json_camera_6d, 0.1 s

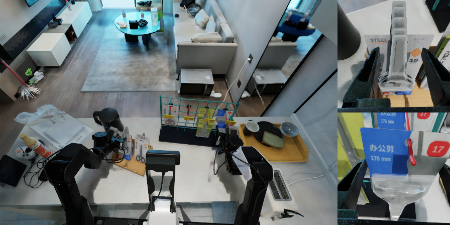R 315 88 928, 11 -66 75, 99 9 -6, 83. L -270 138 953, 30 -31 90, 93 30 -21, 47. Camera 1051, 1 -62 -79
{"right": {"position": [0.315, 0.088, 0.928], "rotation": [0.032, -0.747, -0.664, 0.994, 0.095, -0.060], "gripper": 0.083}, "left": {"position": [-0.270, 0.138, 0.953], "rotation": [0.200, -0.903, -0.380, 0.931, 0.295, -0.212], "gripper": 0.047}}

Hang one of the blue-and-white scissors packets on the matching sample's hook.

{"right": {"position": [0.317, 0.085, 0.934], "rotation": [0.036, -0.746, -0.665, 0.993, 0.099, -0.057], "gripper": 0.043}, "left": {"position": [-0.268, 0.136, 0.956], "rotation": [0.195, -0.902, -0.385, 0.933, 0.291, -0.211], "gripper": 0.048}}
